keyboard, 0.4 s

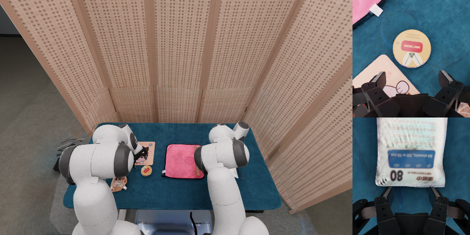R 437 1076 660, 0 100 4, -99 -1 16, 56. L -223 1043 532, 26 94 -23, -66 0 -75, 85. Camera 1098, 2 73 68, 100 -2 0

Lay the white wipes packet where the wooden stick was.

R> d2 s35 k2 e6 j1
